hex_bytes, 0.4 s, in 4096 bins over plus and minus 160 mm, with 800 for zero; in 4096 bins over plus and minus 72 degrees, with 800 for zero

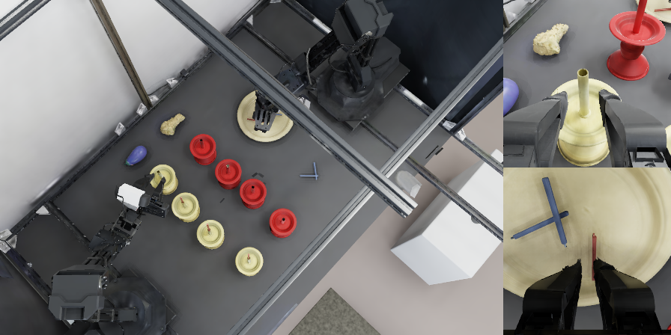R 18 1432 588, -16 99 3, -20 0 -98, 10. L -272 1354 370, 35 37 86, 92 0 -38, 26. Camera 1462, 0 96 29, 100 0 0

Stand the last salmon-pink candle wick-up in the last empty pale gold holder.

80D806881800800800D8680180B84C80080080094B
